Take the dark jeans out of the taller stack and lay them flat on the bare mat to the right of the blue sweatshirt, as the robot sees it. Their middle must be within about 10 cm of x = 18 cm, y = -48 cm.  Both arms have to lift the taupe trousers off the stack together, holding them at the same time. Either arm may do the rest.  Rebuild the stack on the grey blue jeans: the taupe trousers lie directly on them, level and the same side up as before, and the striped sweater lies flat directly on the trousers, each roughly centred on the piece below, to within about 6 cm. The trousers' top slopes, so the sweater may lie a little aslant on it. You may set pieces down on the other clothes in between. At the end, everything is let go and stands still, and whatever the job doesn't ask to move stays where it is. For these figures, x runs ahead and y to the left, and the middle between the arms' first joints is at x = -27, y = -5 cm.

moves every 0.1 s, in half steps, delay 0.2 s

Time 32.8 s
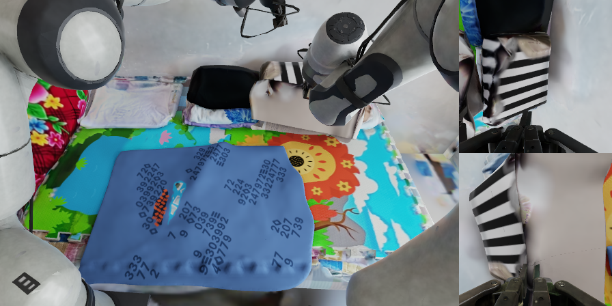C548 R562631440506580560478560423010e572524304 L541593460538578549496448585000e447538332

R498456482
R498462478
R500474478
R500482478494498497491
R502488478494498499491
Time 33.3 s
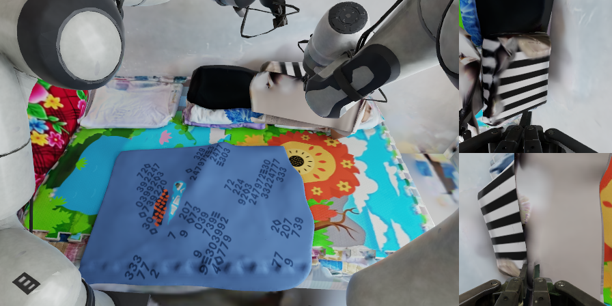C548 R561626441506579561477561424010e572523302 L541593460538578549496448585000e447538332

R500490478494498499491
R501492476494498497491
R501492476
R502492478
R504494480
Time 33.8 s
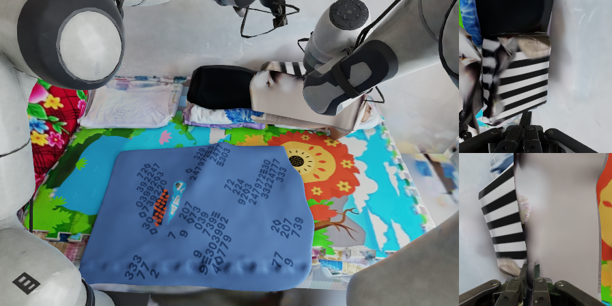C548 R561625441506579561477560424010e572523301 L541593460538578549496448585000e447538332

R504498484
R503502488
R503504494
hold
R502502504
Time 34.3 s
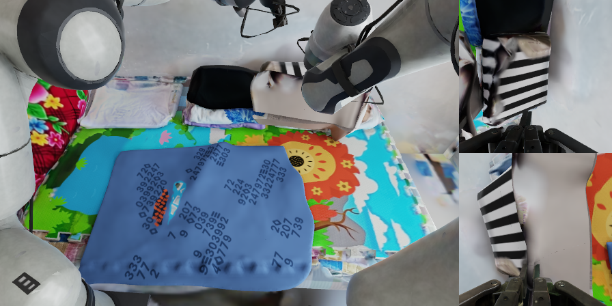C548 R561624438506580559478559422010e572522298 L541593460538578549496448585000e447538332

R502500504
R502500504
R502500504
R502500504
R502500504
R502500504
R502500504
R500500504
R500500504
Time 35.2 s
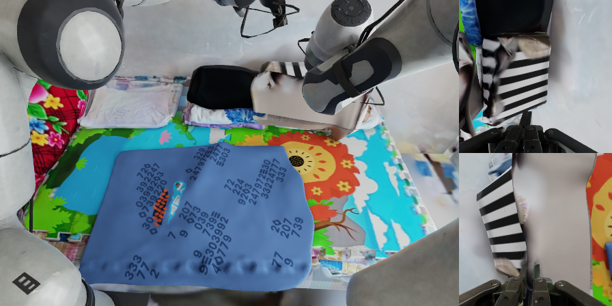C548 R562624438506580559478559422010e572522298 L541593460538578549496448585000e447538332

R498500504
R496502500
R496506496
R492512481498498502491
R489518469496498504491
R487528450493496505491
R483534434493496507491
R479538417493496507491
R476542405491494509491
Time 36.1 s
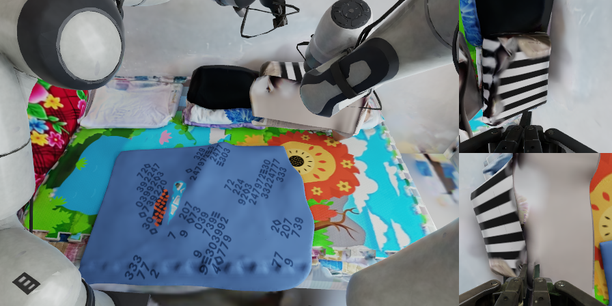C548 R561627435505582557478557421010e572522297 L541593460538578549496448585000e447538332

R475544401491494509491
R474546403491494509491
R474548407491494509491
R474552409493494509491
R473554413493494507491
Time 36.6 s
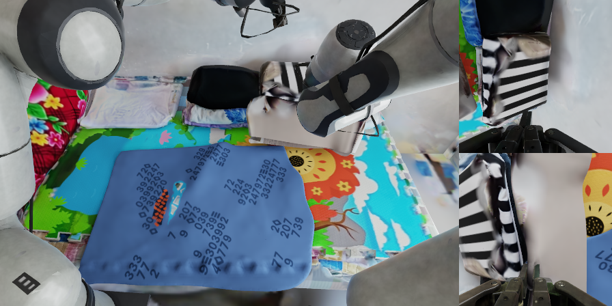C548 R558637421500586551479550416010e572521293 L541593460538578549496448585000e447538332

R473556417493494507491
R475558419493494509491
R474558423493494509491
R476564423491496507491
R478572421489496507491
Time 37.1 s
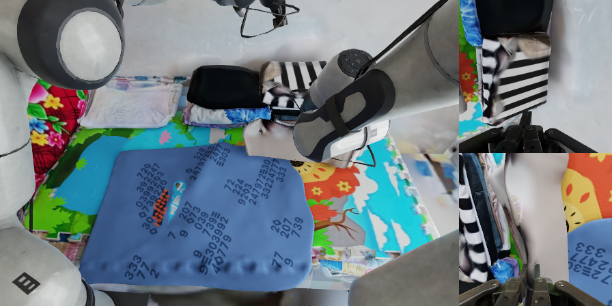C548 R554648408495588546480545413010e573521291 L541593460538578549496448585000e447538332

R483588416487498505491
R482608408483498504491
R484624404480498502490
R487618412478498500491
R488636406472500499491
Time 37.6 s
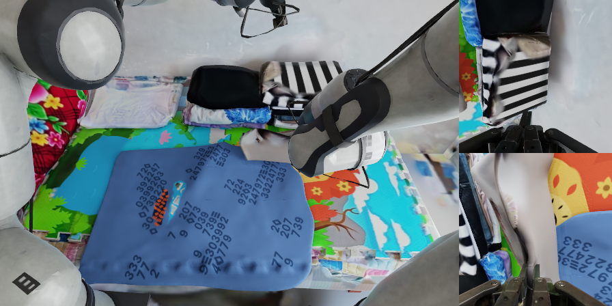C548 R551652402489587549481546414010e574521292 L541593460538578549496448585000e447538332

R491634415470500495491
R496628427473502493491
R502632442475502493491
R501618458482502496491
R502614460484502496490
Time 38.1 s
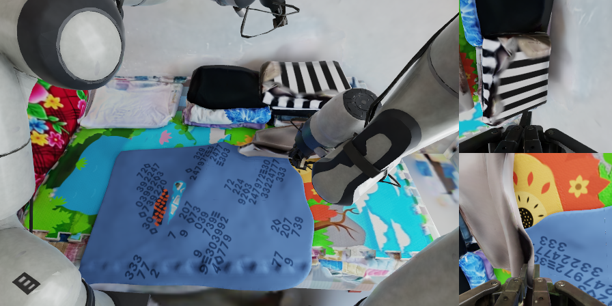C548 R549660393487589544481542411010e574522296 L541593460538578549496448585000e447538332

R502608464486502496490
R501590470488502497491
R501576474490502497491
R500564480492502497491
R500558482492502495491e446530550
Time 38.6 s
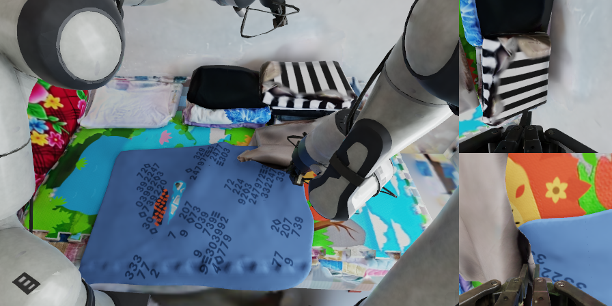C548 R548673388486591540482537409009e567525307 L541593460538578549496448585000e447538332

R500554484492502495491e449528543
R500556482492502495491
R500558480490502495491
R498560480490502495491
R498562480490502495491
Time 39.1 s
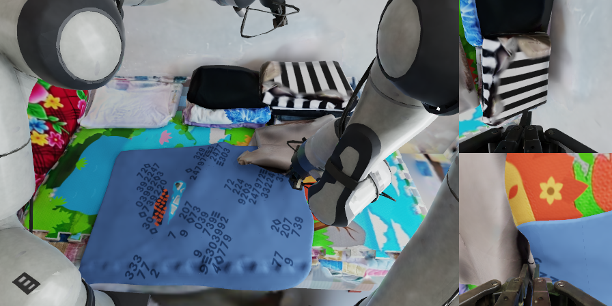C548 R548676388486590541482538409009e563527312 L541593460538578549496448585000e447538332

R498560480490502495491
R498558480489502495491
R498554480489502495491
R498550482489502495491
R498546482490504495491
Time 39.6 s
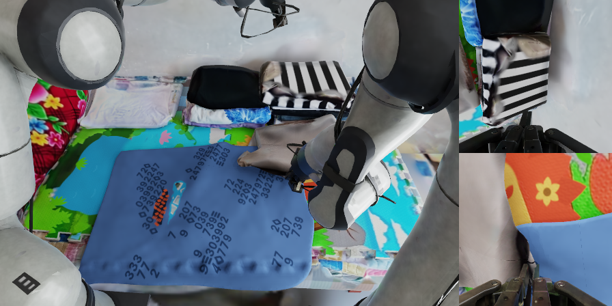C548 R548678387486590541482538409009e561529314 L541593460538578549496448585000e447538332

R498546482490504495491
R498546482490504495491
R498546482490502495491
R498544482490502495491
R498544482490502495491
